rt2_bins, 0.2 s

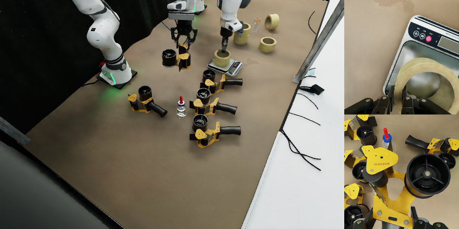R 372 -348 250, 13 -40 -91, -95 -32 1, 59. L 501 -52 90, -1 0 -100, 35 -94 0, 16. Camera 851 -1134 867, -37 48 -80, 84 54 -6

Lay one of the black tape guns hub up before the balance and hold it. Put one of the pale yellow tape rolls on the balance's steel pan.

0 113 174 128 127 128 171 200 128 127 126 129 129 128 141
